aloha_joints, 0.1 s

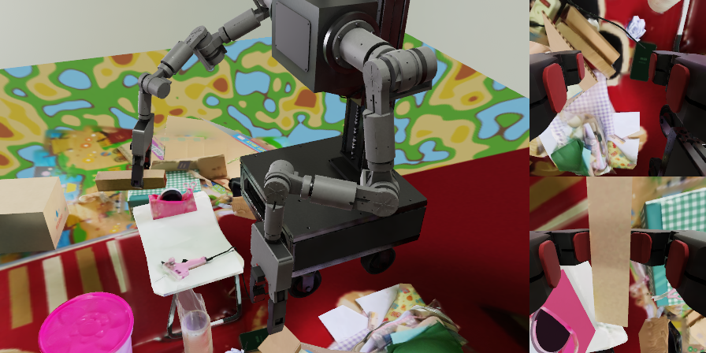R joints 149 -72 0 41 69 -53 -126, 635 -432 270, 17 -3 -98, -40 -91 -4, 6. L joints -85 -80 121 -106 -4 93 -34, 410 396 270, 6 0 -100, -1 -100 0, 106. Torso joints 276. Base. Camera 778 1303 1435, -31 -77 -56, -93 37 0
[-1.476, -1.391, 2.104, -1.856, -0.072, 1.627, -0.596, 1.00, 2.596, -1.260, -0.006, 0.720, 1.211, -0.927, -2.192, 0.06, 0.276, 0.000, 0.000, 0.000]

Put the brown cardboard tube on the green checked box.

[-1.476, -1.391, 2.104, -1.856, -0.072, 1.627, -0.596, 1.00, 2.468, -1.209, -0.021, 0.546, 1.276, -0.748, -2.355, 0.00, 0.276, 0.000, 0.000, -0.001]
